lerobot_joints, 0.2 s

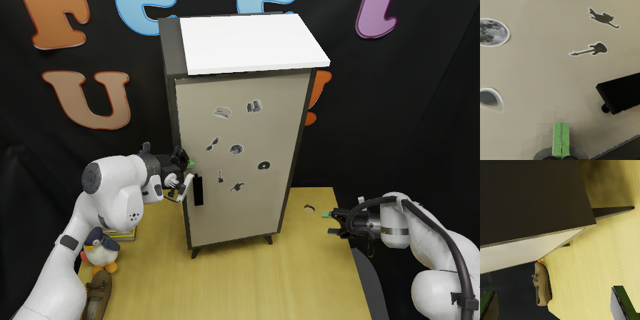R joints 38 -6 -49 -141 78 120 -40, 524 -224 281, 37 83 -42, -16 -39 -91, 91. L joints -57 -56 41 -126 12 135 117, 499 277 641, 63 -57 -52, -38 35 -85, 0. Camera -246 191 1418, 70 -6 -71, -4 -100 4
{"right_j1.pos": 37.8, "right_j2.pos": -5.8, "right_j3.pos": -48.7, "right_j4.pos": -140.8, "right_j5.pos": 78.1, "right_j6.pos": 120.1, "right_j7.pos": -39.7, "right_grip.pos": 100, "left_j1.pos": -57.3, "left_j2.pos": -56.1, "left_j3.pos": 40.9, "left_j4.pos": -126.3, "left_j5.pos": 11.9, "left_j6.pos": 135.4, "left_j7.pos": 117.4, "left_grip.pos": 0}

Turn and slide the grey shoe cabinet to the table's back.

{"right_j1.pos": 37.8, "right_j2.pos": -5.8, "right_j3.pos": -48.7, "right_j4.pos": -140.8, "right_j5.pos": 78.1, "right_j6.pos": 120.1, "right_j7.pos": -39.7, "right_grip.pos": 100, "left_j1.pos": -61.7, "left_j2.pos": -54.4, "left_j3.pos": 45.8, "left_j4.pos": -123.2, "left_j5.pos": 11.6, "left_j6.pos": 137.1, "left_j7.pos": 121.6, "left_grip.pos": 0}
